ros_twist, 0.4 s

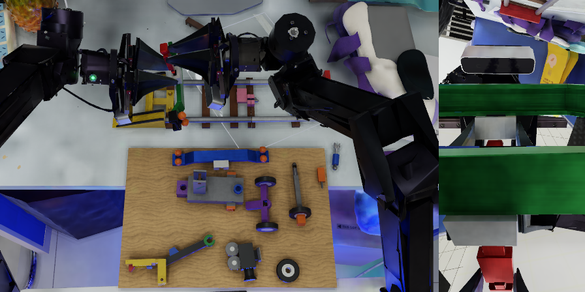R 411 51 216, -4 100 7, -98 -5 20, 20. L 402 57 172, 0 -97 -23, 97 5 -22, 28. Camera -5 -2 855, 37 -2 -93, -4 -100 1

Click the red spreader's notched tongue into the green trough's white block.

right_twist: {linear: {x: 0.001, y: -0.003, z: -0.007}, angular: {x: 0.02, y: 0.00, z: 0.00}}
right_gripper: {position: 0.000}
left_twist: {linear: {x: 0.000, y: 0.000, z: 0.000}, angular: {x: 0.00, y: 0.00, z: 0.00}}
left_gripper: {position: 0.000}
